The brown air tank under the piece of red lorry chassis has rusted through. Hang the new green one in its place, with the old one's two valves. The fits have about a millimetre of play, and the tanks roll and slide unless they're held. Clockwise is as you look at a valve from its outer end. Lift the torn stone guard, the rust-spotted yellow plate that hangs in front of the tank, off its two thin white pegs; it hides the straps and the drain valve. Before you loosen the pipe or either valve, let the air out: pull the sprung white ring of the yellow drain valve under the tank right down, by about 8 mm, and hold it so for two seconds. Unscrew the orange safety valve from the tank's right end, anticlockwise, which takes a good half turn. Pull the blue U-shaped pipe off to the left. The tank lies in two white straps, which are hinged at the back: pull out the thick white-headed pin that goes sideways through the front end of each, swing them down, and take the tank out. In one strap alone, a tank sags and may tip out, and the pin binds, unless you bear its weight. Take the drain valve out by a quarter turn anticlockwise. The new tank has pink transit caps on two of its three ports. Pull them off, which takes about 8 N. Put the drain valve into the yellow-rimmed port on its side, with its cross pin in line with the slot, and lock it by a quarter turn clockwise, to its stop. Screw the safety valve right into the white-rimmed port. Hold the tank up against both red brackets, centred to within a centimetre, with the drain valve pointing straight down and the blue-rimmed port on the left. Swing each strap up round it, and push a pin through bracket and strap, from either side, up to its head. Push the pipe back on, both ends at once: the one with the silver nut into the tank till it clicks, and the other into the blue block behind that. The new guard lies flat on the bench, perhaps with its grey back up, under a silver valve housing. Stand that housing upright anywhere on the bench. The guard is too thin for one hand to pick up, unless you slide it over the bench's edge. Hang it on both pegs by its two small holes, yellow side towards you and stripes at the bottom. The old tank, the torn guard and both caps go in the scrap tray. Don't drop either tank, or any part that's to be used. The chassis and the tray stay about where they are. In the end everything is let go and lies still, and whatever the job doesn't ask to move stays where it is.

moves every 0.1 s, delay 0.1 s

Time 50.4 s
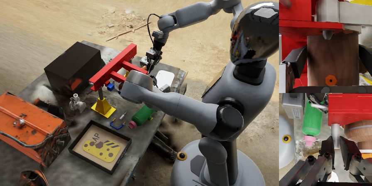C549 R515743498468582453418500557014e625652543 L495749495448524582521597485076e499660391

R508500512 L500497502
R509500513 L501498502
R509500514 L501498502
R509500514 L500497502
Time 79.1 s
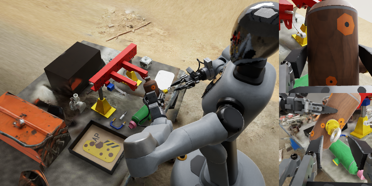C549 R547741467410515460463520591041e679676533 L521739462490523597593468517076e504664326

R480503490499500500500
R483503491
R487503491
R493502496499500500460
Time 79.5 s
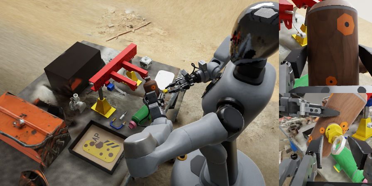C549 R540742464410514460463520591041e662675541 L521739462490523597593468517076e504664326

R497500498499500500460
R500501500500500500469
R500500500500500500477
R500500500500500500477
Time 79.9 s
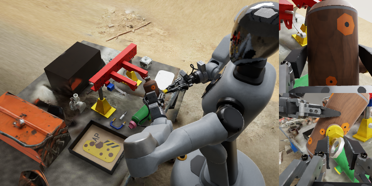C549 R539743463410514460463521590024e658675542 L521739462490523597593468517076e504664326

R500500500500500500477
R500500500508499504490
R500500500516498507490
R500501500522497510490
R500501501526496512490
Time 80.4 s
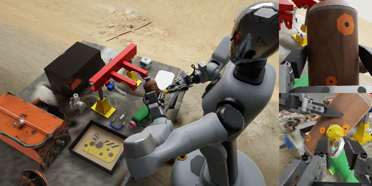C549 R539742463410514460459503591024e658675542 L521739462490523597593468517076e504664326

R500501501527496512490
R499501501528497512490
R500500500527497512490
R500500500527496512490
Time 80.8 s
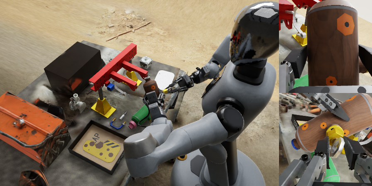C549 R539742463410513460458459581024e659676542 L521739462490523597593468517076e504664326

R500500501527496512490
R500500501527496512490
R500500500523497511490
R499500500520498509490
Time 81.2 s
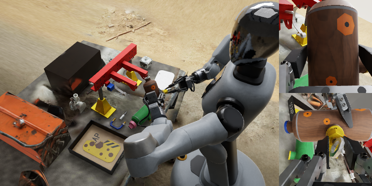C549 R539742463410513459464425555024e659676542 L521739462490523597593468517076e504664326

R500500500518497508490
R500500500518497508490
R500500501519497509490
R500500500518498508490
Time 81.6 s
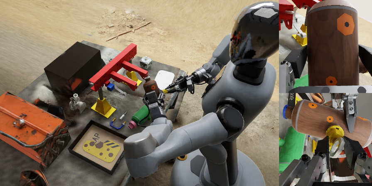C549 R539742463410513459473408530024e659675542 L521739462490523597593468517076e504664326

R500500500516498507490
R499500500514498506490
R503499502506499503490
R508499503498500500490
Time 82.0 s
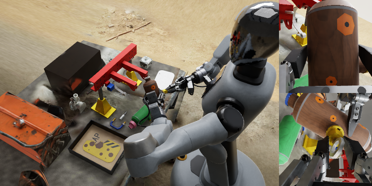C549 R539742463410513459482402509024e660675542 L521739462490523597593468517076e504664326

R514498506
R518497508
R518497509
R516496507
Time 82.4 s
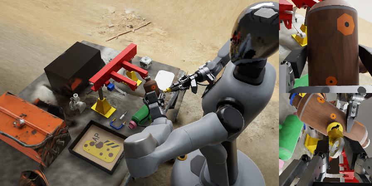C549 R545742466410513459481402511024e671675537 L522739462491523597593468517076e504664326

R508497504
R502498501
R500498498
R500498498
